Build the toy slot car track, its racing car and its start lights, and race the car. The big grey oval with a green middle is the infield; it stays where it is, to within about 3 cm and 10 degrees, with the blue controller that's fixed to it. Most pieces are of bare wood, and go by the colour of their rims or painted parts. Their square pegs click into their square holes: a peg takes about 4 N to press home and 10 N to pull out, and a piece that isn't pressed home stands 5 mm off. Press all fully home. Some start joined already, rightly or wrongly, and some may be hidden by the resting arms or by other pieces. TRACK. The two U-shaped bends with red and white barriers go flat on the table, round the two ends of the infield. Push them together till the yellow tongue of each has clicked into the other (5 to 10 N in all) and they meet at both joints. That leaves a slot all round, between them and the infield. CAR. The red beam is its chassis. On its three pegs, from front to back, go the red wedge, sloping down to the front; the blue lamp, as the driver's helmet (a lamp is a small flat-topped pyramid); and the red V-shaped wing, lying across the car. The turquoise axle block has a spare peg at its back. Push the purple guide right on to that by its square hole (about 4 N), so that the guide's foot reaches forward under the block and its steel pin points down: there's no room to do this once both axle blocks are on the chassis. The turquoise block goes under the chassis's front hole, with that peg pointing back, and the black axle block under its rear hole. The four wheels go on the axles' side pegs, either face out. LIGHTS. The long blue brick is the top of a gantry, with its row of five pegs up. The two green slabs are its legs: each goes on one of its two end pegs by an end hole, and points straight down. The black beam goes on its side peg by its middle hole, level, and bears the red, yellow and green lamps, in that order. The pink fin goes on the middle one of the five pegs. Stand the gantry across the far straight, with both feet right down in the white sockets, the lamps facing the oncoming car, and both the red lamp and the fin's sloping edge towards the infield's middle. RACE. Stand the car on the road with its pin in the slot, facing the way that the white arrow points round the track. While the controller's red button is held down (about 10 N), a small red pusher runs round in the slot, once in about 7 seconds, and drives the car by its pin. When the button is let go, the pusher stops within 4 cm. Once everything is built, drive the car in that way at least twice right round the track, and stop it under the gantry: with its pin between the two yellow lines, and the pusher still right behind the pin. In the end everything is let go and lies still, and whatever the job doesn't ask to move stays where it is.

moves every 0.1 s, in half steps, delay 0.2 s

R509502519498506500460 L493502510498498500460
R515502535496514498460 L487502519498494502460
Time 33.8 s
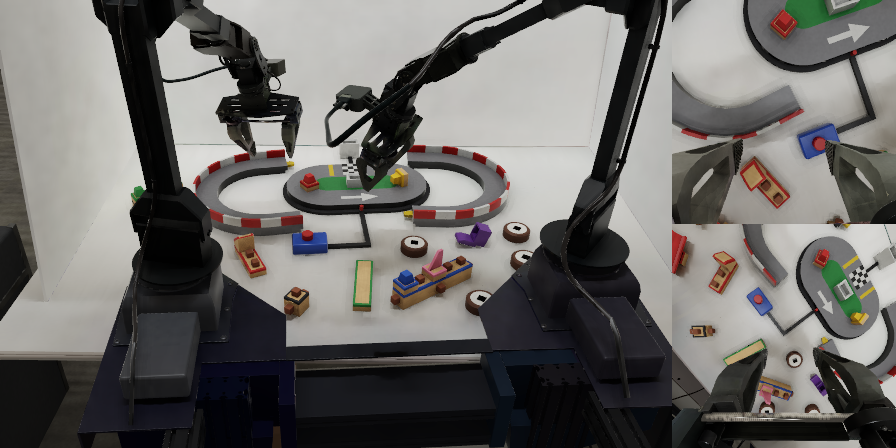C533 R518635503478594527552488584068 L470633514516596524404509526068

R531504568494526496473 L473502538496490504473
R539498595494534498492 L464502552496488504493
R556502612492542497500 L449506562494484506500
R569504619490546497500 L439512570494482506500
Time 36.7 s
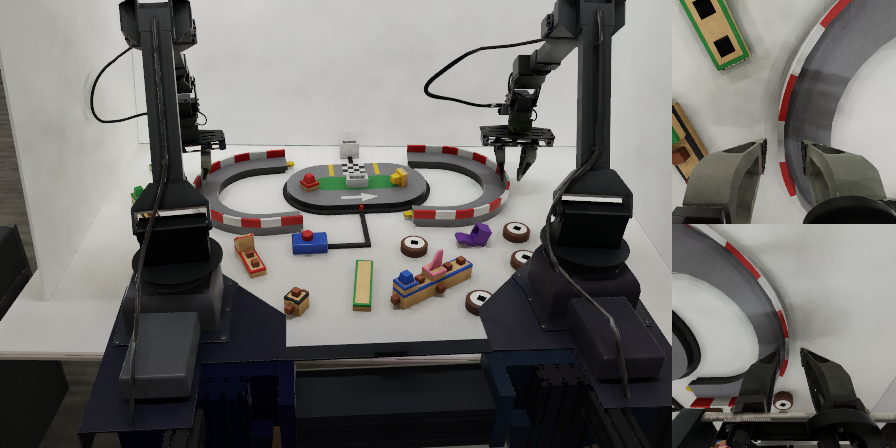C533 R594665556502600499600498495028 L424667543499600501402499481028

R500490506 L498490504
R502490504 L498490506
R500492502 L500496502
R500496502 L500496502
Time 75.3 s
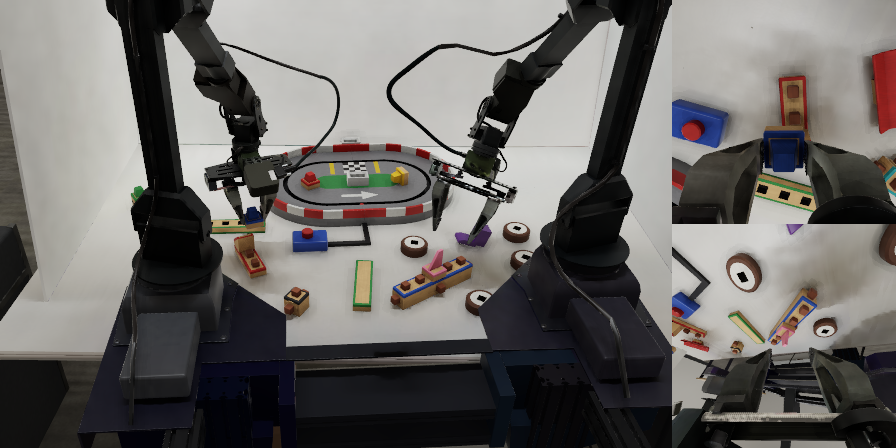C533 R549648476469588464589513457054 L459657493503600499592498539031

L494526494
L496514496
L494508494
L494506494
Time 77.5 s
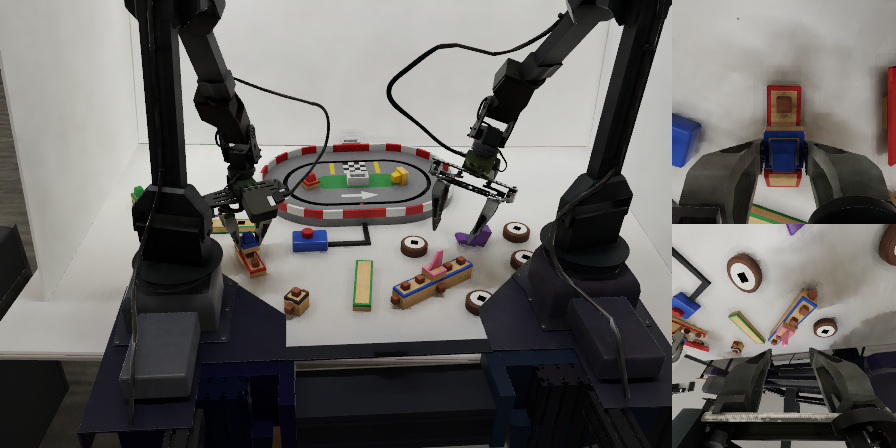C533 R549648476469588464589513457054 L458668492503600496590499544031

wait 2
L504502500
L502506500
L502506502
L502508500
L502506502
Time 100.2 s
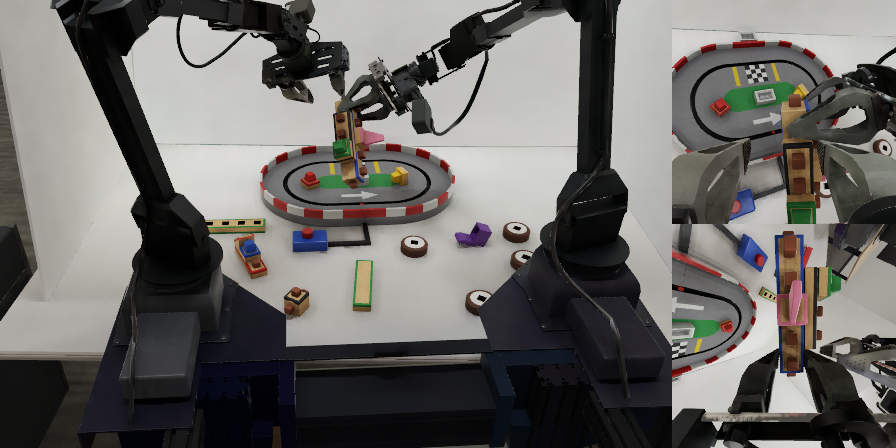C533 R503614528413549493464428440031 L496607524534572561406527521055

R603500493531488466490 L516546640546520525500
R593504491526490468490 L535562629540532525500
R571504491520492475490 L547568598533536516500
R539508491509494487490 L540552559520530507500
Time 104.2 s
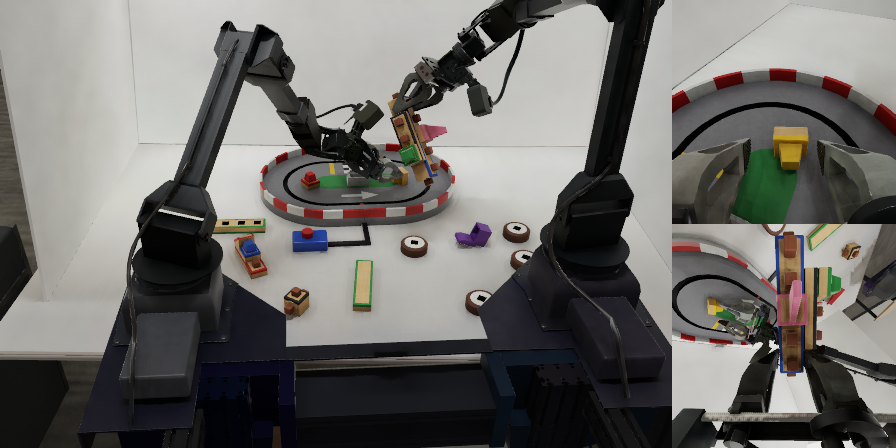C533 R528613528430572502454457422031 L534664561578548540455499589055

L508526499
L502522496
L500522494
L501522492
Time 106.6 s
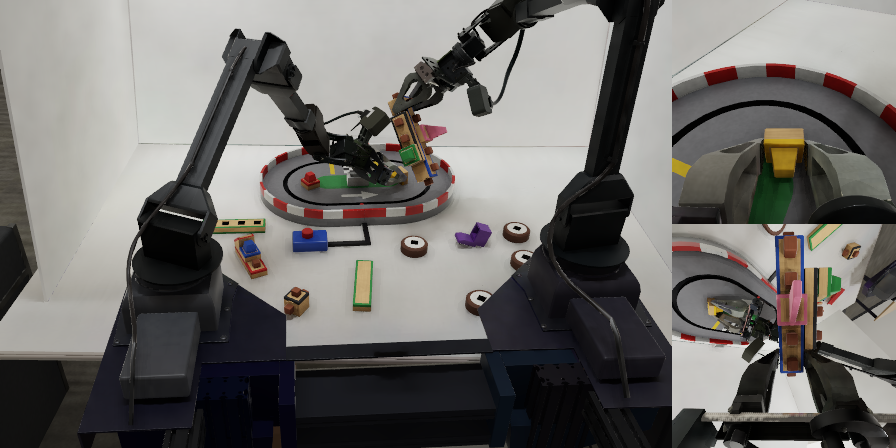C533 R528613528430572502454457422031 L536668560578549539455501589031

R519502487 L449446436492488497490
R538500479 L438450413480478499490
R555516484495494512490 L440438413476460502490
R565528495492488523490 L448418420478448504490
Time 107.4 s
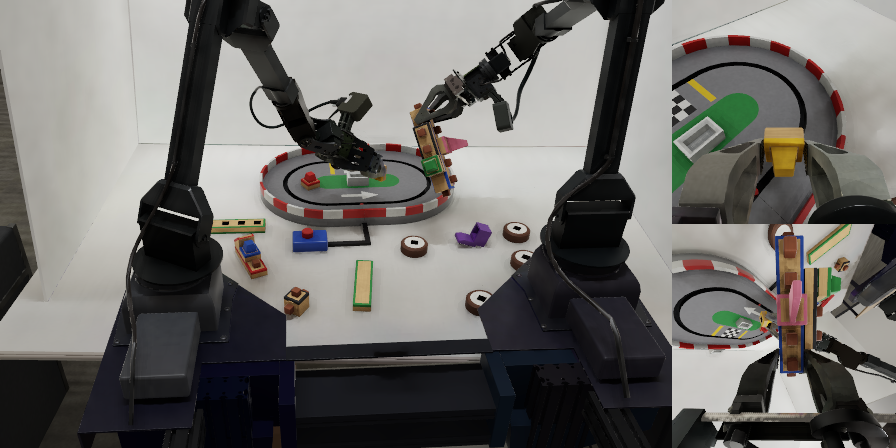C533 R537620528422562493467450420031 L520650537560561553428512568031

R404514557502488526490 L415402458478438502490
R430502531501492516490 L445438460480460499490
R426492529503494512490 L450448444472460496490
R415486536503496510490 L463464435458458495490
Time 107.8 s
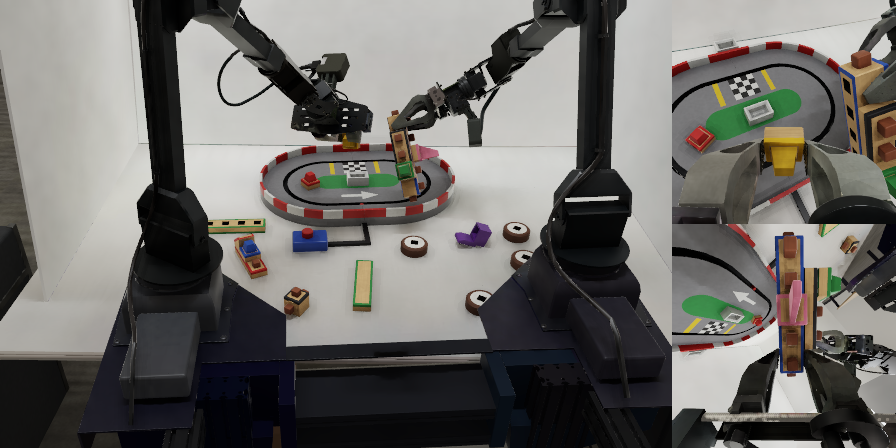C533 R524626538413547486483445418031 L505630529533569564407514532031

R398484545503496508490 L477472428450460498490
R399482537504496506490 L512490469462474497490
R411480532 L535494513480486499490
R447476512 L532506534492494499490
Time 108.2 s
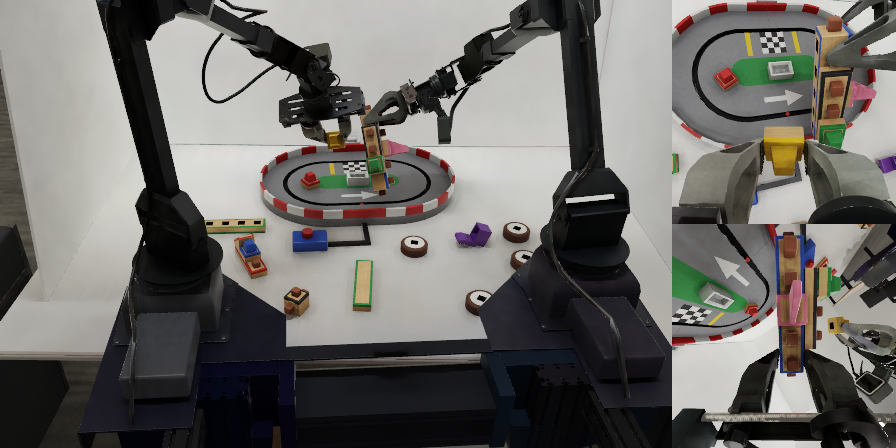C533 R509626545412544484488445417031 L500626517521584550402521506031

R474474494 L519512538
R489476489 L508506529
R494476494 L503500520
R494474496 L501496516
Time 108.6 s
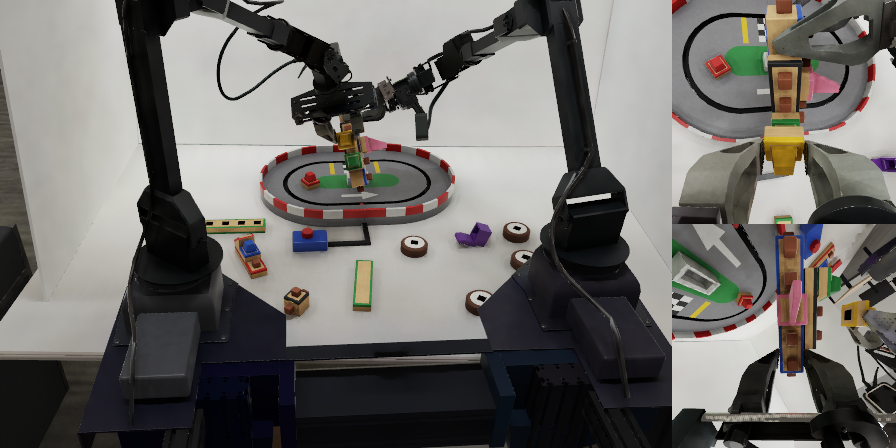C533 R503625546411544484488445417031 L504628521520586547402521503031

R494472494 L499496516
R494472496 L499496516
R494472494 L499498514
R494478496 L497498512
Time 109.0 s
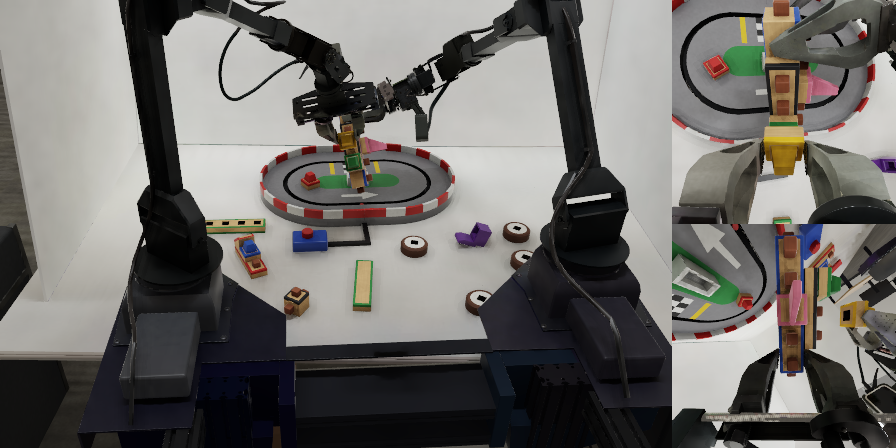C533 R503625546411544484488445417031 L505628521520586547402521503031

R498488498 L499498508
R498494498 L500498506
hold
hold
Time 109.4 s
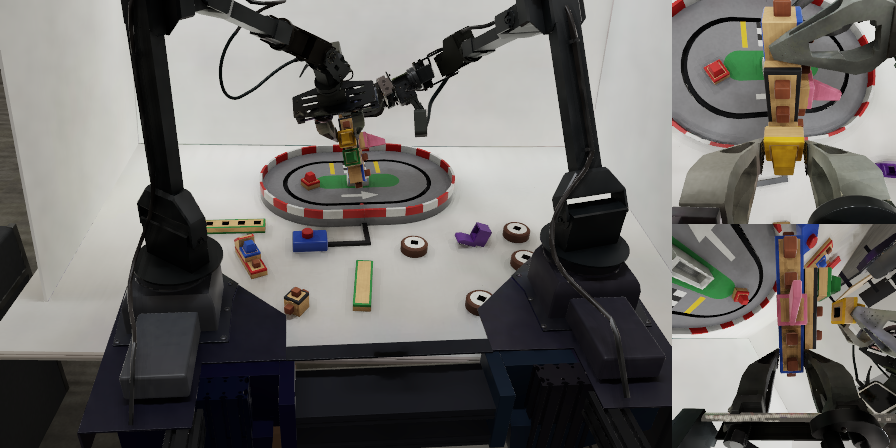C533 R503622546411543485488446417031 L504628523520586547402521503031

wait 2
L500504504498502498490
L501508510496504496490
L501510514
L503508514
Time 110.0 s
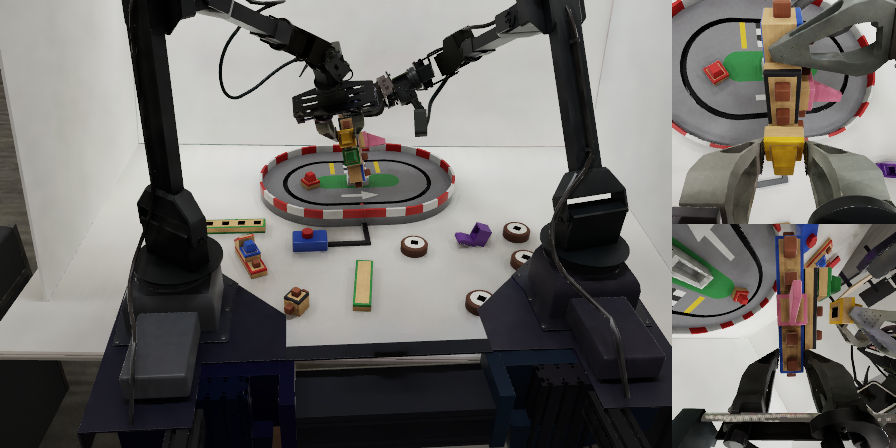C533 R503622545411543485488446417031 L504628523521586547402522504031

L505508512
L505506512
L503506510
L503504510
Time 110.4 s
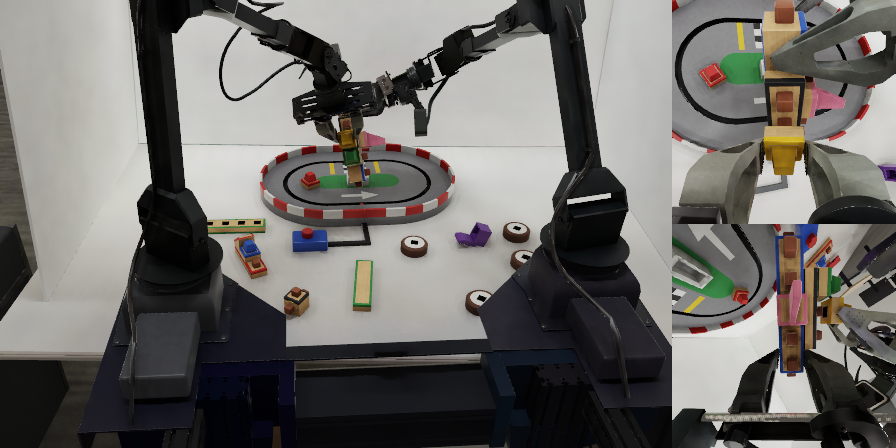C533 R503622545411543485488446417031 L505630526522586546403523504031

L504500506
hold
hold
hold
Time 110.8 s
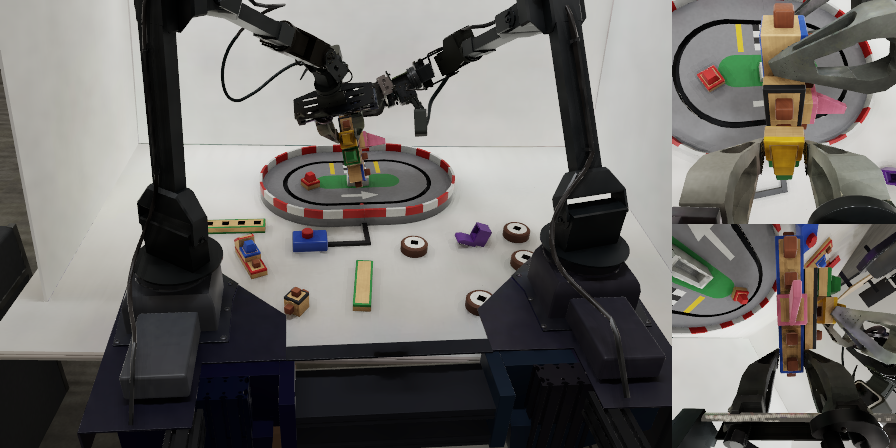C533 R503622545411543485488446417031 L505631527522586546403523504031

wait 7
L500504506
L501506512
L503508516
L503508518502502500490
L503508520
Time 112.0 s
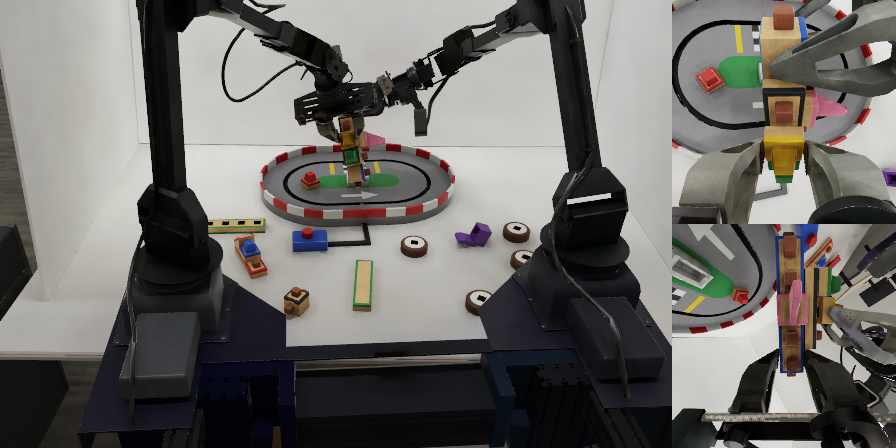C533 R503622546411543485488446417031 L505631528523586546403523505031

R496500496 L502508522504502498490
R494498496 L502508524
R493500491 L500508526504500498490
R487500487 L500508528
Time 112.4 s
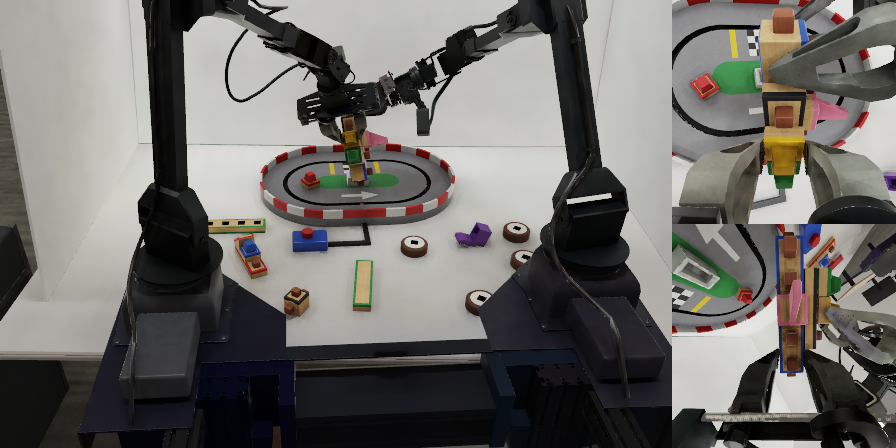C533 R504622547411543487486446417031 L507632531524585546403524507031

R481496483 L498508528504500500490
R479496480498494502490 L494506524
R474496474496492504490 L491504519
R472494472496492504490 L487504515
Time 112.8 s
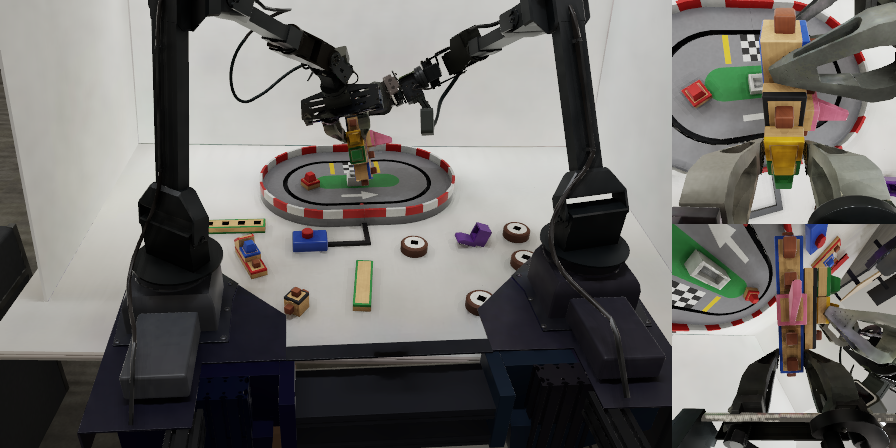C533 R507623550411544490484447417031 L509633533525585547403524509031

R470492472498492504490 L487504515
R470496472496490504490 L487504513
R470492472498490504490 L487502515
R470492472498490504490 L487502515
R470492472498490504490 L487502515
R470494470496490504490 L485502515
R468494470496490504490 L485504515
R470492472498490504490 L487502515
R470494472496490504490 L487502515
R470494470496490504490 L485502517
R470492472498490504490 L487502515
R470494472496490504490 L487502515
R485496485498496502490 L493502508502498500490
R500500500500500500490 L500500500500500500490
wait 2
R496500496
hold
L500500502500500500526
L500500500500500500526
L498500500500500500521
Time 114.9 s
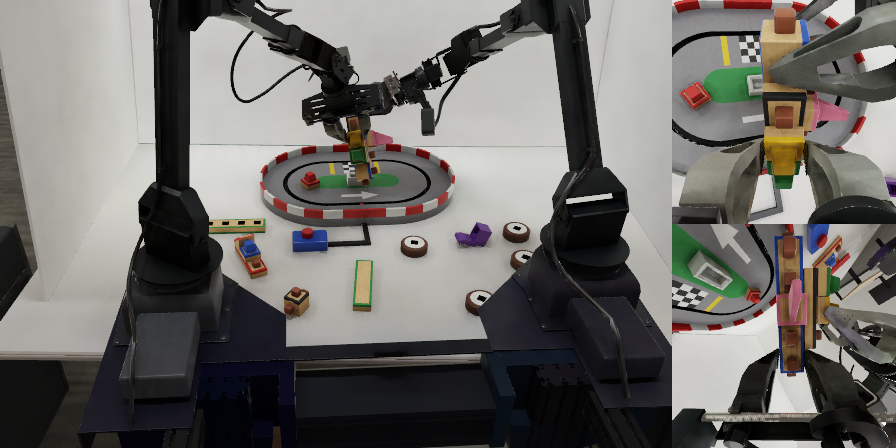C533 R507623550411544490483447417031 L509633533525585547403524509032

R504502502
R510502507
R509502509
R507500509
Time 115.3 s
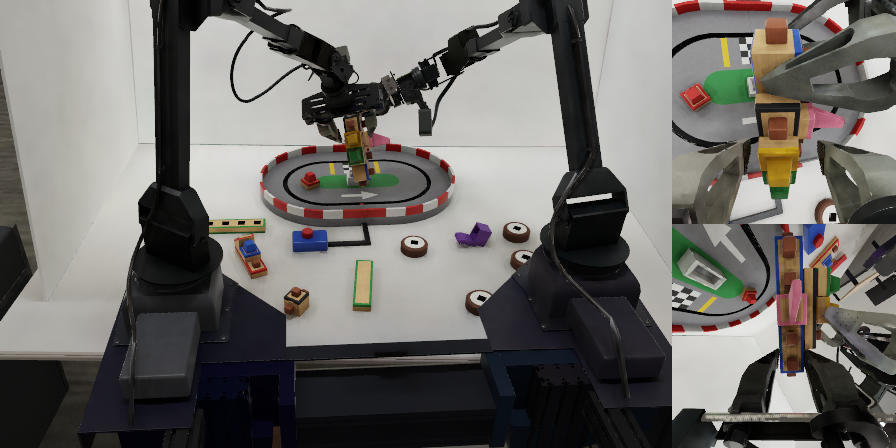C533 R505623548411544488485447417031 L509633534526584547403524509055

R506500506 L495486490
R504500502 L489468481
L484446471
L481436464
L461446481498492500500
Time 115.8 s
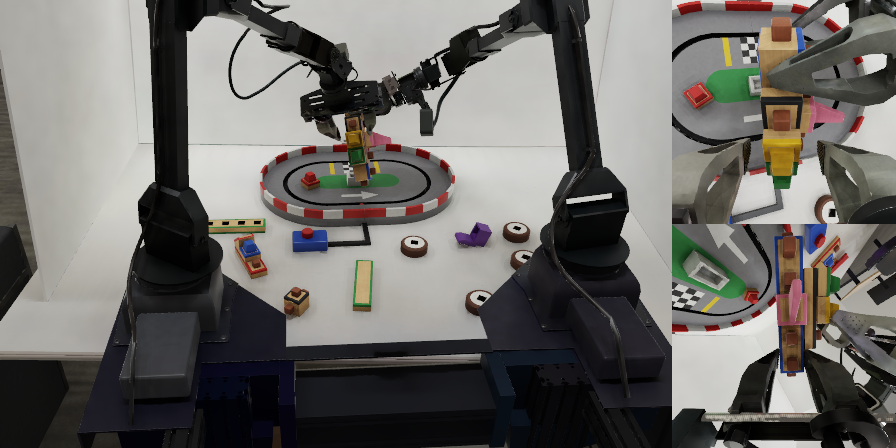C533 R506623549411544489484447417031 L508630532525585547403524509055

L444458504496484498500
L417494544488466497500
L404520577482454499500
R518504495507496486490 L415562592470448502500
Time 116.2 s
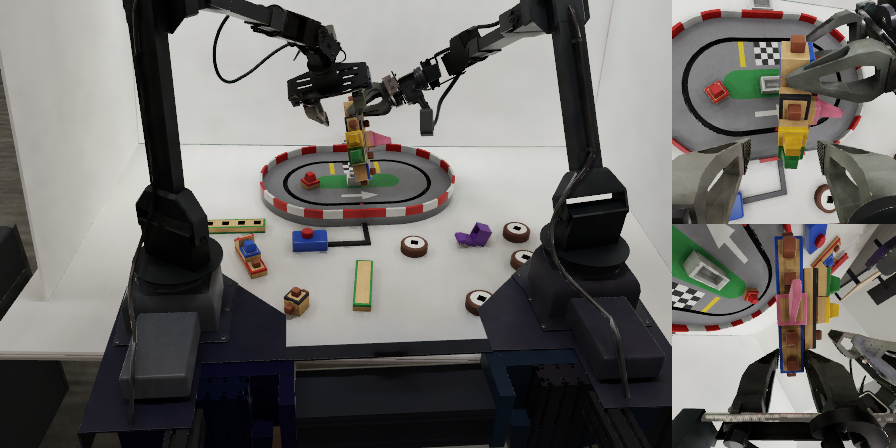C533 R506623549411544489484447417031 L501622531523585547403525503055

R539508493514492475490 L431586593462450503500
R563508493521490463490 L458608579456456505500
R577510494523488458490 L473618566454460505500
R566508497519490461490 L491616545455466507500
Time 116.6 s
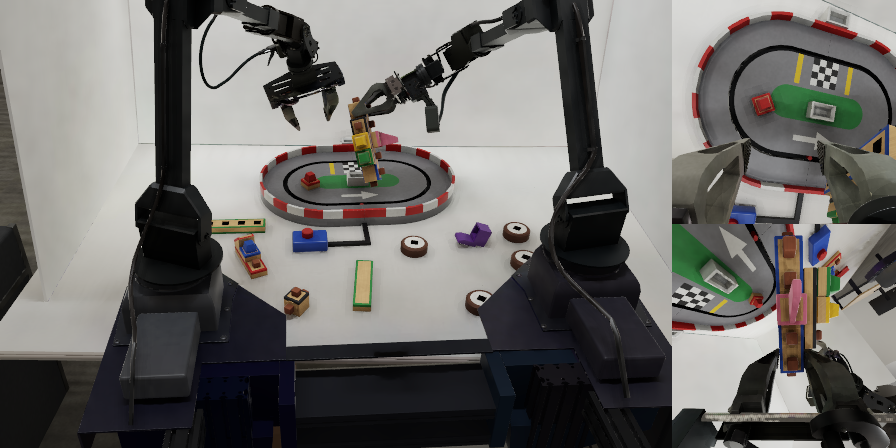C533 R510623548416553489482454413031 L487633546510593535407521470055

R554508498514494469490 L500610532457472507500
R530508500507498482490 L503592518468480506500
R514506501503498492490 L503576510473484506500
R504508498 L504552506486490503500
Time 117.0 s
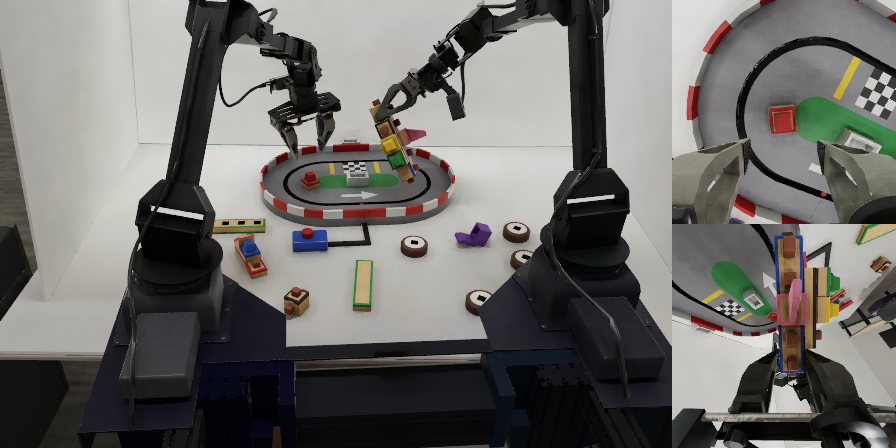C533 R521624547428569492479467408031 L485654553501600510414506449055

R502506500 L502536502494494502500
R500506500 L502514502
R502506500 L502500504
R500506500 L502492504
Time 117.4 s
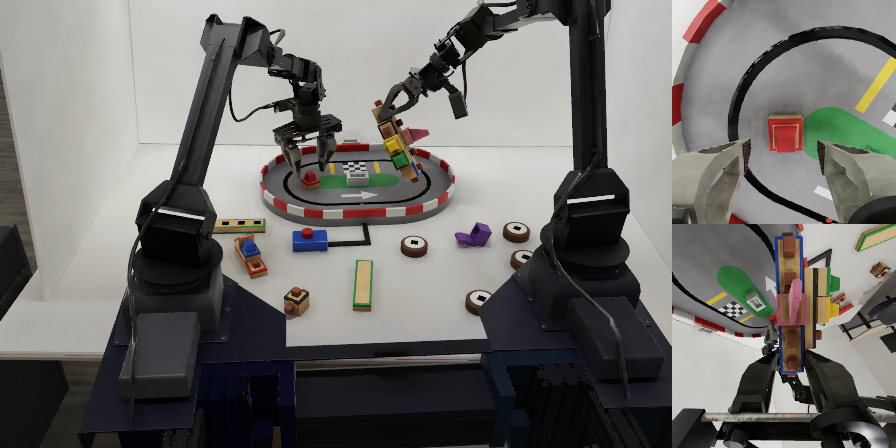C533 R521624547430571492479469407031 L485665554499600500417499445055

R500504502 L502492504
L502492502
L500492502
L502492500
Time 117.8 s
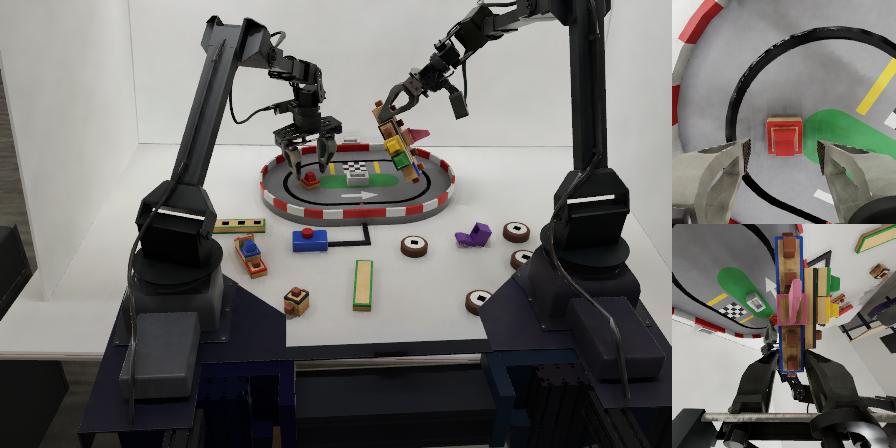C533 R522625547430571492479468408031 L485666554499600500417499444055

L500492500
R500504502 L502492500
L500494502
L500494502
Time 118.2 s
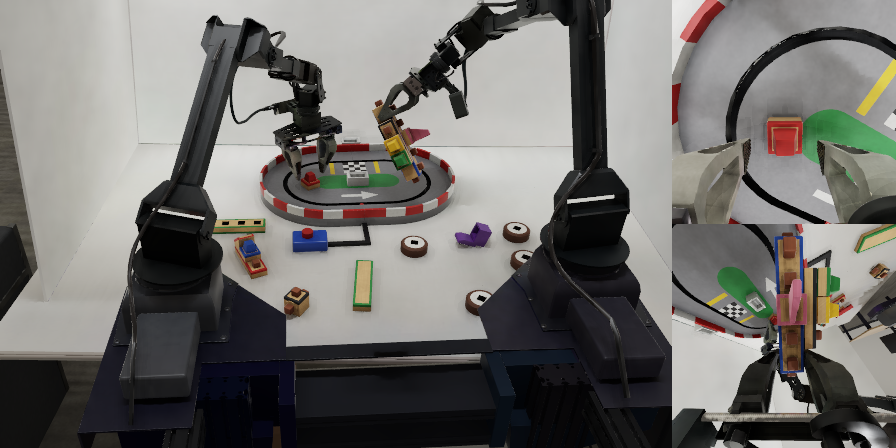C533 R522625547430571492479469408031 L485666554499600500417499444055

L500494502
L502494502
L500492504
L502494504
L502496502
L500496502
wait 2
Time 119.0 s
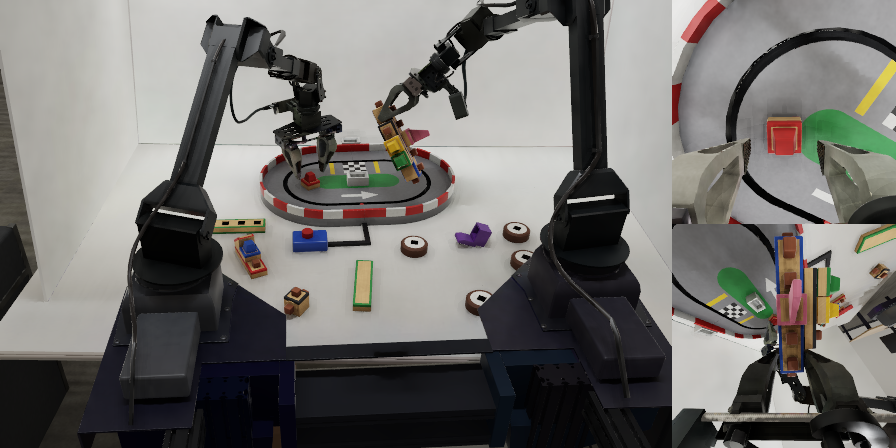C533 R522625547430571492479468408031 L485665554499600500418499443055

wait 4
L502514498
L500534496
L502542496
L499550488
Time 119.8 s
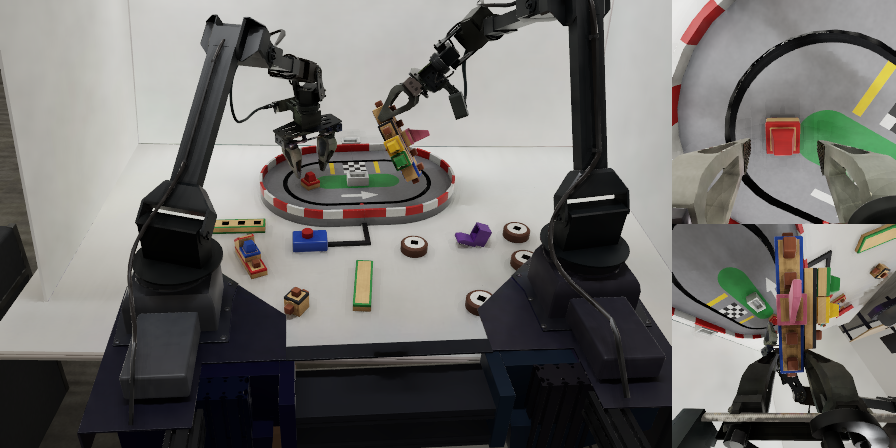C533 R522625547430571492479468408031 L485665555500600502418501443055

L497546486494500502500
L497538484494500504500
L499530484494500504500
L499532482492502501500
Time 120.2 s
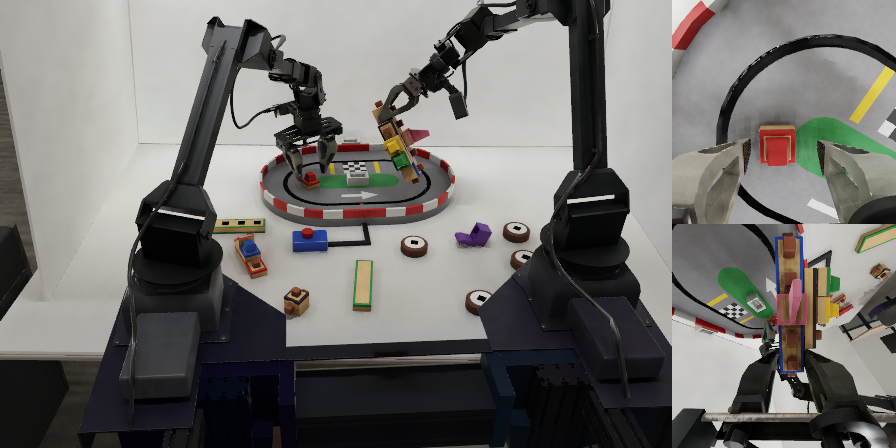C533 R522625547430571492479468408031 L486667556500600504418502443055

L499528486494500502500
L499530484492500501500
L499520488496500502460
L499512490496502500460
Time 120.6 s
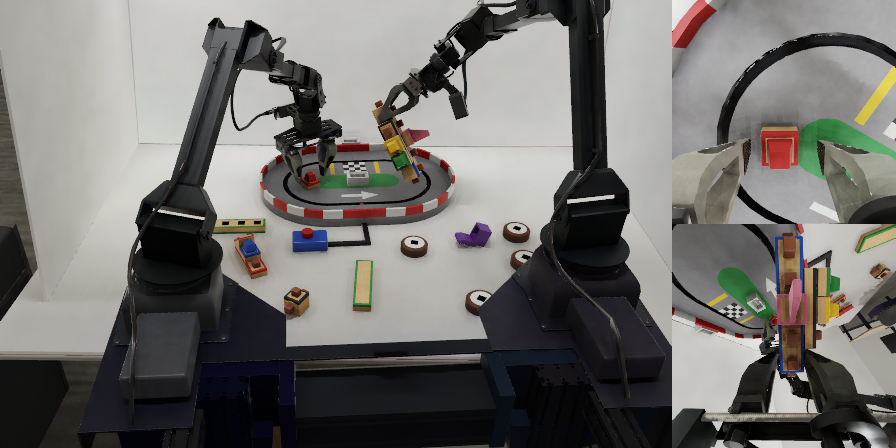C533 R522625547430571492479468408031 L485669555499600502418501443055

L498506498498500500460
L500504498500500500470
L502504498500500500470
L500502500500502500470
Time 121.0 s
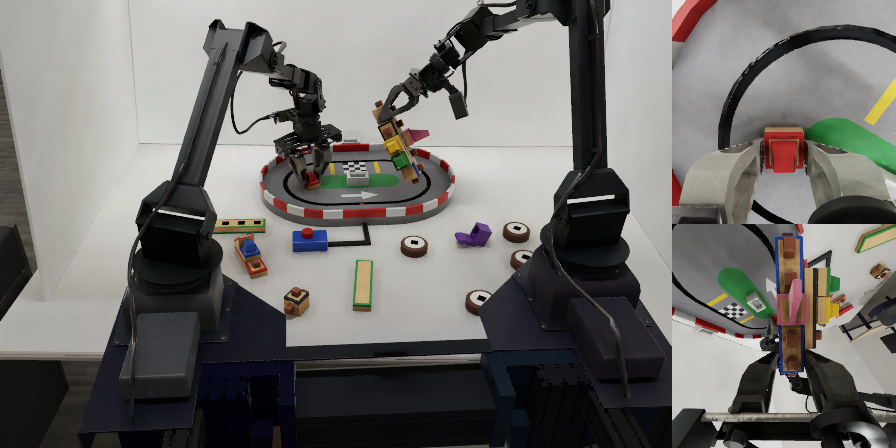C533 R522625547430571492479468408031 L485671554499600501418500443031

hold
hold
hold
hold
hold
L500504498
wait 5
L500504498
hold
hold
hold
hold
R522500502 L500482500
R544502505498502500490 L500462500
R572514503487502507490 L510428495506502502490
R590522499477504510490 L523396494516506503490
R567538489457504519490 L542368479528512506490
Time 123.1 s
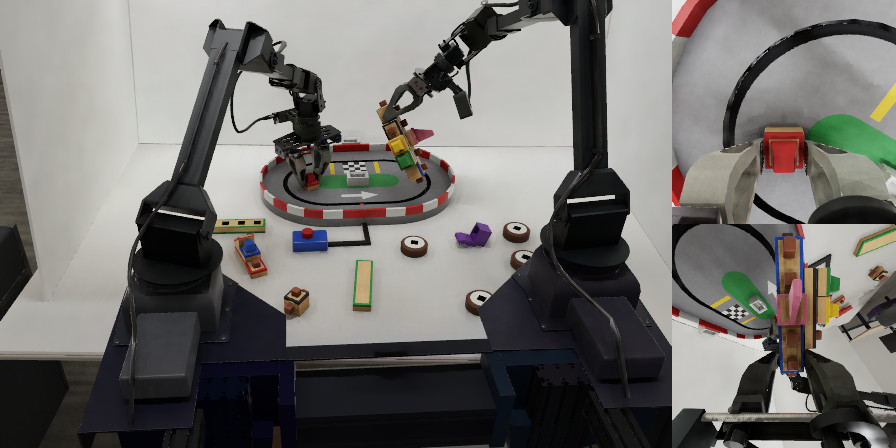C533 R525625548430570491479468408031 L485670553498600499418498443031

R533548484442504526490 L553358464533518508490
R478542478438502530490 L560360446539524509490
R441532478438502530490 L559364436542526507490
R411520477446500526490 L556374426544528503490
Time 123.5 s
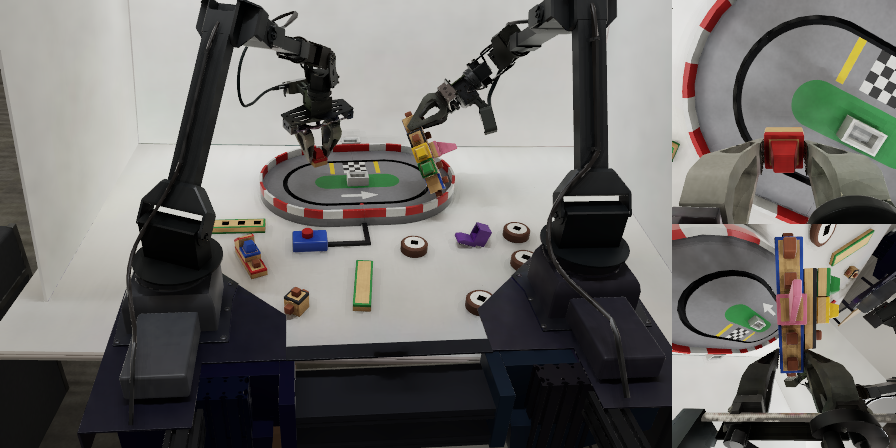C533 R535633546420555474483438423031 L492648547493599515413502451031

R395512476452498523490 L552384418544530501490
R387500478467498518490 L546404415540530497490
R389494478477498512490 L540420415538530495490
R405488481485498507490 L531452434532526494490
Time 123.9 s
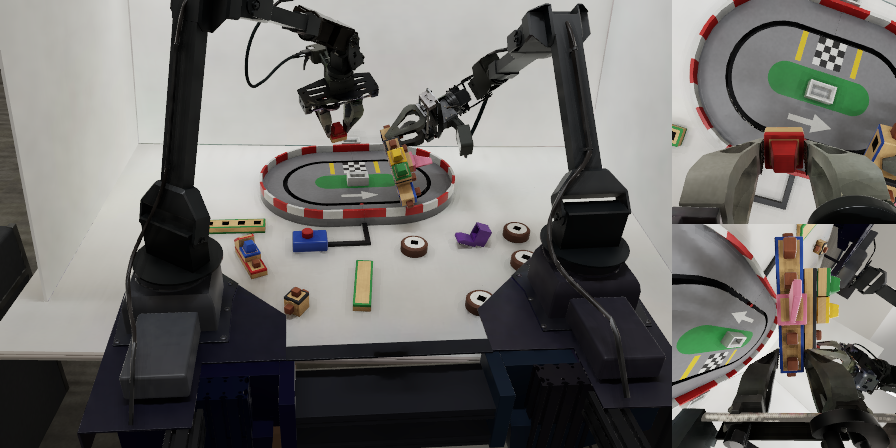C533 R520636543414534462492417444031 L502628533497592540406511468031

R417486484492500505490 L528480450527524494490
R449480484 L518506479514516497490
R473472484 L508518503506508498490
R491476487 L501516510
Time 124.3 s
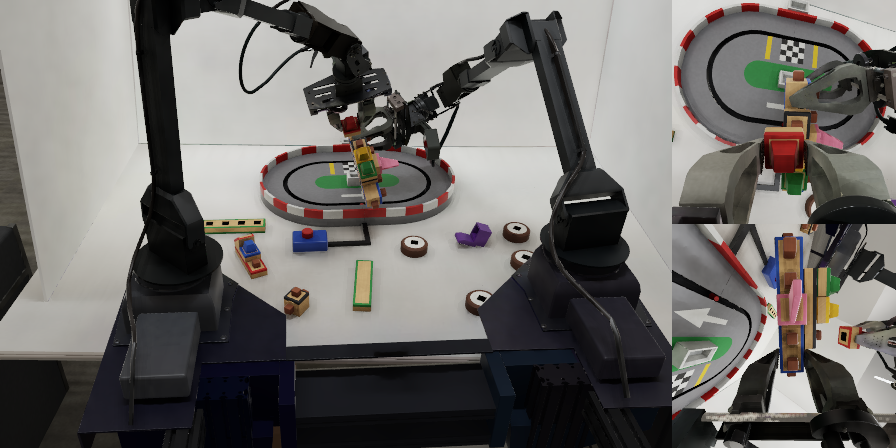C533 R507635540414529459495414449031 L506623524506585553403518482031

R498476494 L497512508
R496478496 L496510506
R496480496 L494510504
R496478496 L496506506
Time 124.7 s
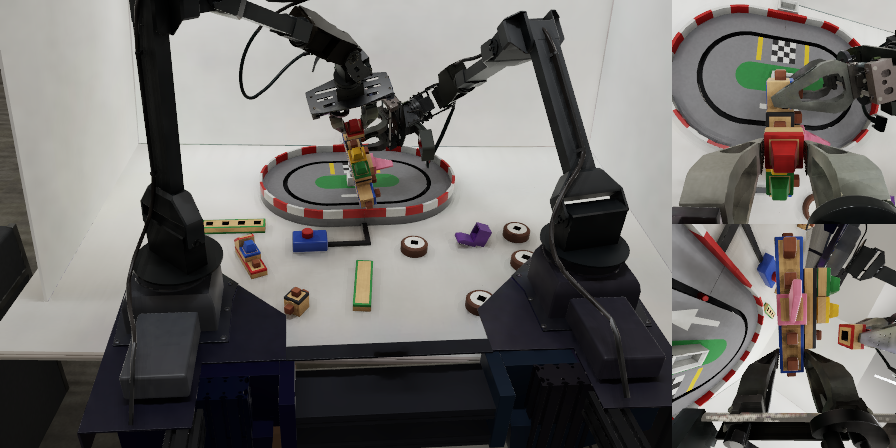C533 R505635539413529459495414450031 L508624524508583555403519485031

R498478496 L494508506
R496484496 L496506504
R496492496 L496504504
R498496498 L500502500
hold
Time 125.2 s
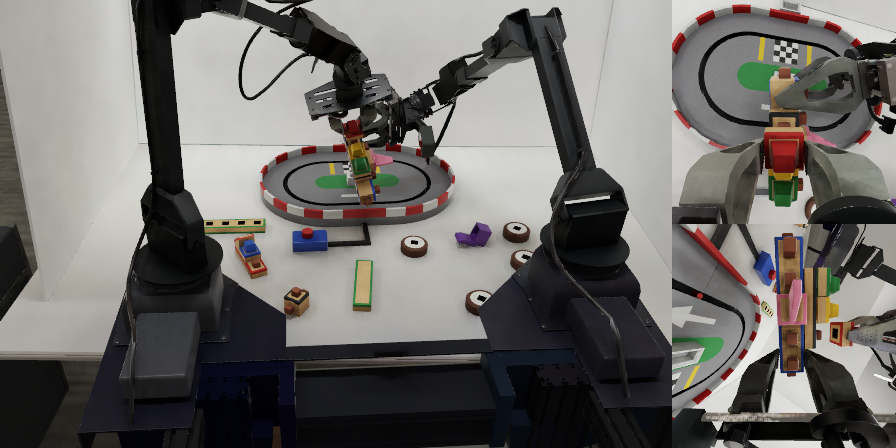C533 R505633539413529460495414450031 L507625525507583555403518485031

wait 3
L500502504
L497506510
L497508512
L499510512
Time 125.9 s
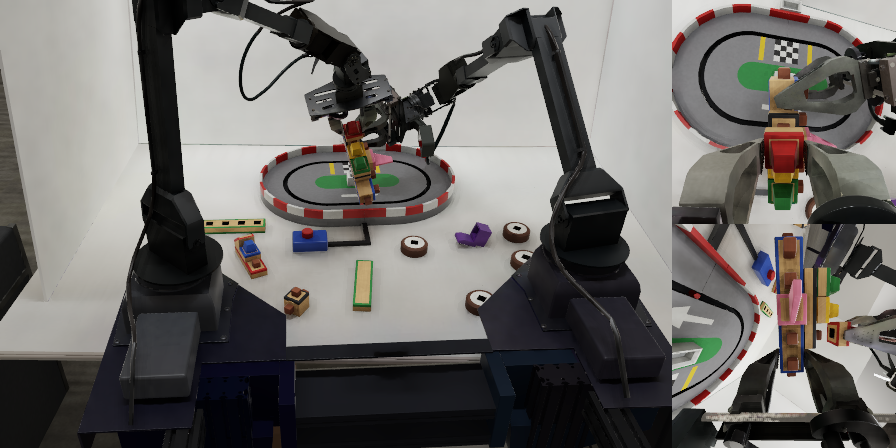C533 R505632539413528459495414450031 L507626525507584554403518485031

L503508510
L505508510
L503504510
L503504512
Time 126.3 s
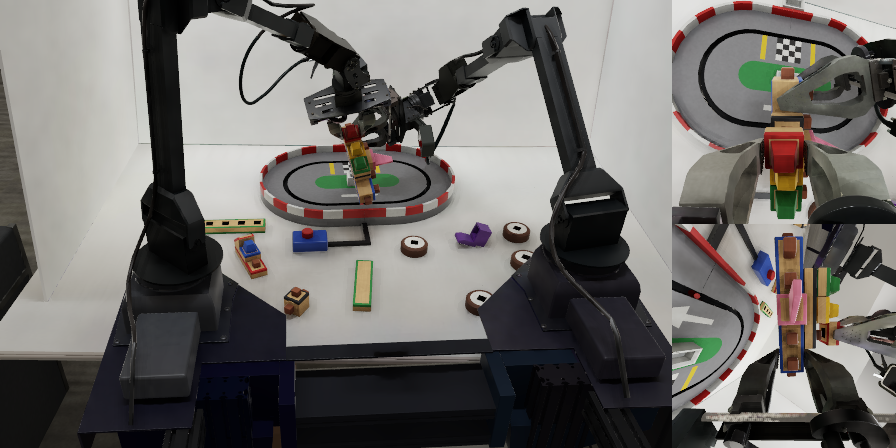C533 R505632539413528459495414450031 L507628526507584554403518484031

L501504508
L504500504
L504496506
L502498504
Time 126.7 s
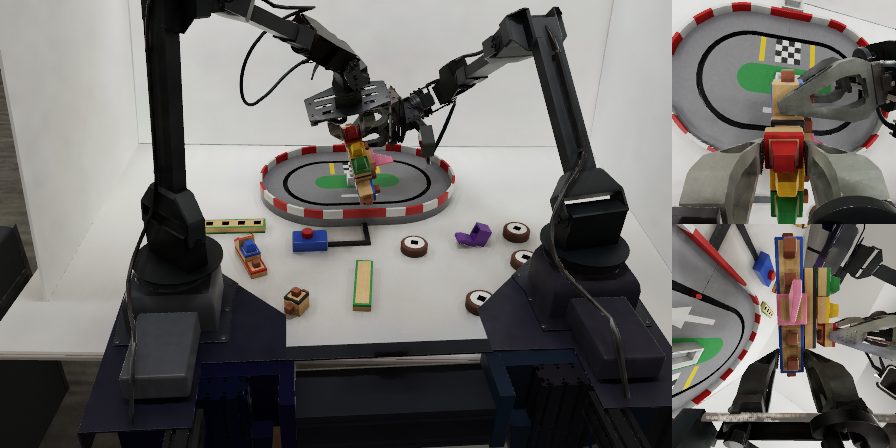C533 R505632539413529460495414450031 L507629527507584554403518485031

L502498504
L504496504
L502498504
hold
R496500498
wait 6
L502498502
hold
L502500500
R504504502 L506496498
R504504502 L512494497
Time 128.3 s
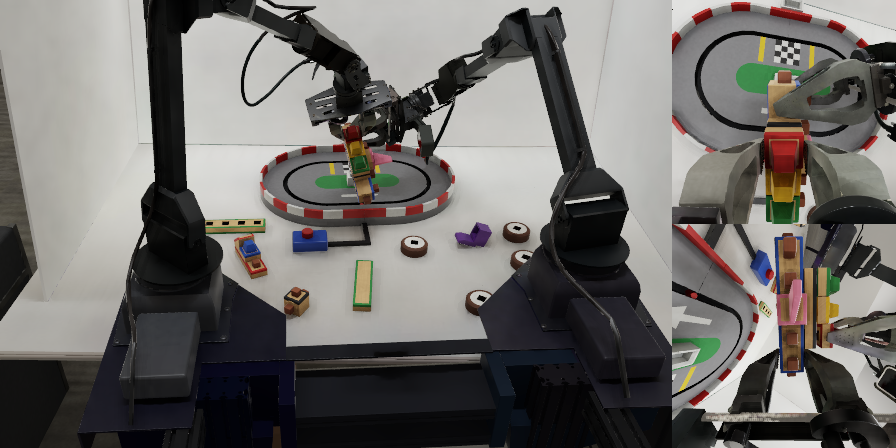C533 R505632539413528459496413450031 L507629528507584554403518484031

R504504504 L508492503
R504504502 L504488506
R504502502 L504490506
R504504500 L504488504
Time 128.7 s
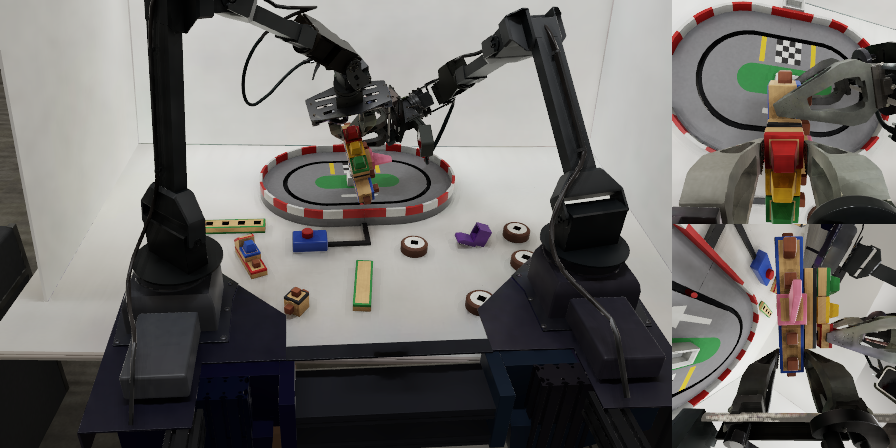C533 R505632539413528459496413450031 L507629528506584554403518484031

R502504500 L506492498
R502504500 L509496491
L511496489
L509496491
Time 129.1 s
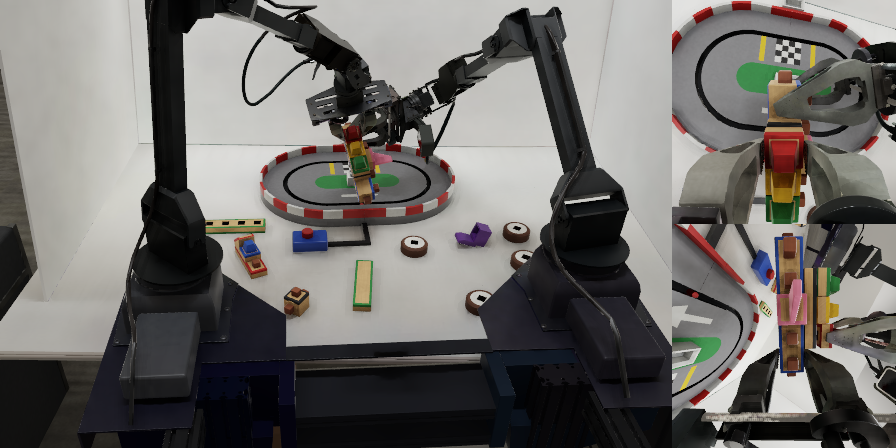C533 R505632539413528459496414450031 L507629528506584554403518483031

L507496490
L506494496
L506494500
L504496500
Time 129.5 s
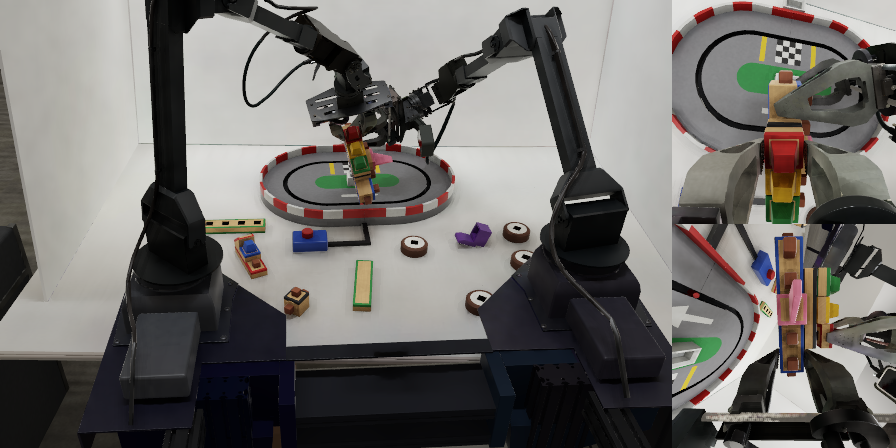C533 R505632539413528459495414450031 L507629528506584554403518483031

L504496500
L504494500
L506492500
L506494498
L504496498
L504494500
L504494500
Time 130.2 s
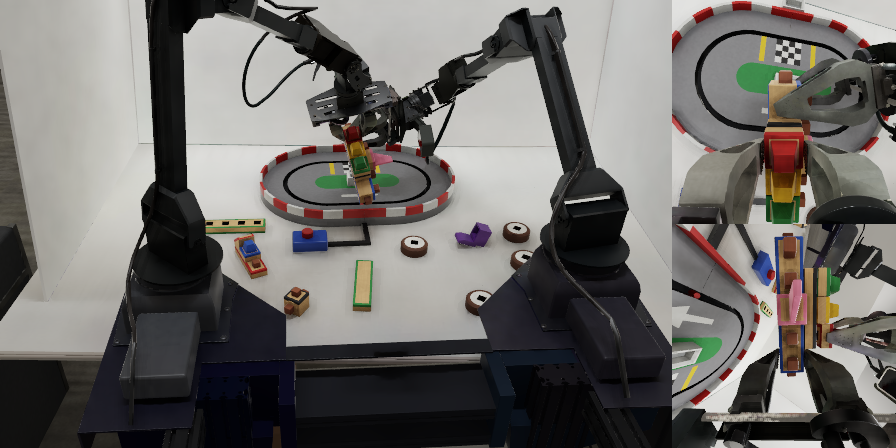C533 R505632539413529459495414450031 L507630528506584554403518483031

L504494498
L504494500
L504496500
L502494500
L502496500
L502496500
L502496500
L502496500
L502496500
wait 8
L500506504
L499510508498502500490
L501514512
L501518516
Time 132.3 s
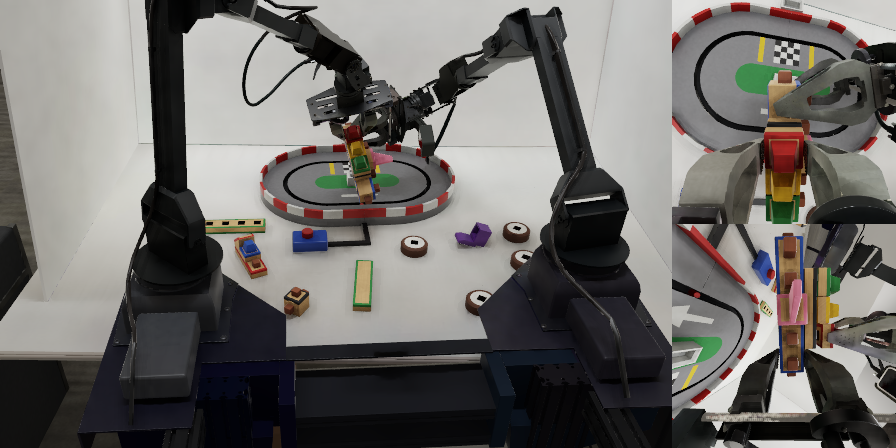C533 R505632539413528460495414450031 L507629528507584554403518484031

R496500496 L501524516
R492498493 L497526518500500500490
R492498493 L499528520
R489496491 L497530520500502500490
